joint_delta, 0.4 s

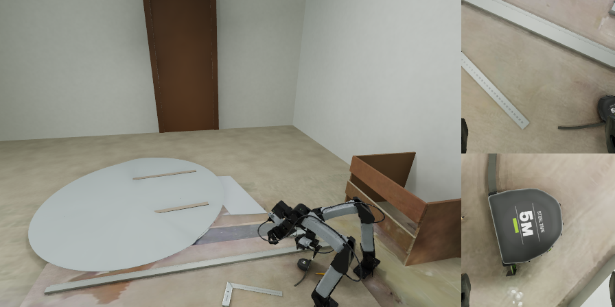R joints 40 104 77 -56 -14 -63, 248 32 132, -6 27 -96, 97 24 0, 98. L joints 13 77 96 -83 7 12, 277 272 353, 44 -2 -90, -1 -100 2, 98. Camera -350 1040 1242, 73 -55 -40, -60 -80 0

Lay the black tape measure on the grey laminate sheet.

R515528524493477445500
